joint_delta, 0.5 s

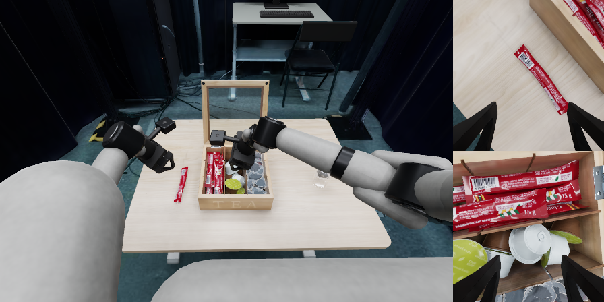R joints -33 16 -52 -90 -16 51 -47, 552 31 105, 23 32 -92, 97 -17 19, 57. L joints 1 37 -1 -123 -21 64 -66, 529 253 133, 36 -30 -88, -65 -76 0, 66. Torso joints 584. Base. Camera 64 62 653, 70 0 -72, -1 -100 0

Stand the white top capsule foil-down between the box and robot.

R514463506565480468510501 L500499500500498500499501 B500500500
